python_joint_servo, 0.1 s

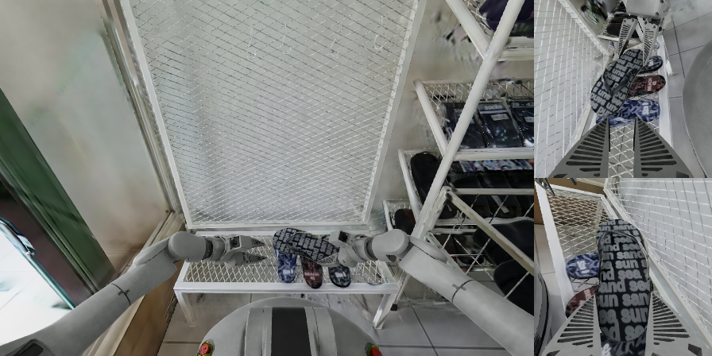R joints -59 -37 -28 -87 -11 -16 37, 463 -152 122, 55 44 -71, 83 -40 40, 86. L joints 63 40 26 -93 13 2 -40, 421 89 171, 50 -61 -62, -85 -18 -50, 40. Base. Camera -127 24 814, 86 5 -51, 4 -100 -4
right.servo_j([-1.026, -0.641, -0.484, -1.512, -0.191, -0.288, 0.642])
right.gripper.move(0.086)
left.servo_j([1.100, 0.703, 0.452, -1.622, 0.221, 0.029, -0.705])
left.gripper.move(0.040)
base.move(0.000, 0.000, 0.000)

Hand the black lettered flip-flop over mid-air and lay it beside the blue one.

right.servo_j([-0.963, -0.644, -0.557, -1.454, -0.244, -0.156, 0.666])
right.gripper.move(0.045)
left.servo_j([1.028, 0.716, 0.510, -1.562, 0.257, -0.092, -0.758])
left.gripper.move(0.041)
